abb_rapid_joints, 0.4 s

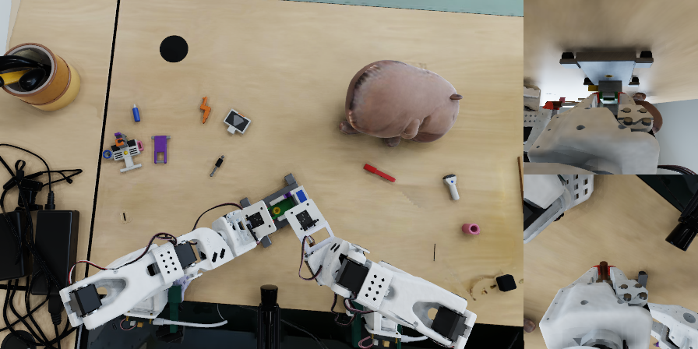R joints -72 -50 44 83 57, 47 -72 59, 6 12 -99, -53 85 7, 9. L joints 59 -50 79 4 94, 105 14 48, 39 -73 -57, 88 48 -1, 21. Camera 101 17 669, 12 1 -99, 7 -100 0
T_ROB_R: MoveAbsJ [-72.0,-49.7,44.4,82.6,56.7], vmax, fine, tool0;
T_ROB_R: g_MoveTo 9.3;
T_ROB_L: MoveAbsJ [58.9,-49.9,79.2,3.8,94.1], vmax, fine, tool0;
T_ROB_L: g_MoveTo 21.1;

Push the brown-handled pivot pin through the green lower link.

T_ROB_R: MoveAbsJ [-70.5,-48.0,44.4,80.6,57.0], vmax, fine, tool0;
T_ROB_R: g_MoveTo 0.6;
T_ROB_L: g_MoveTo 18.1;
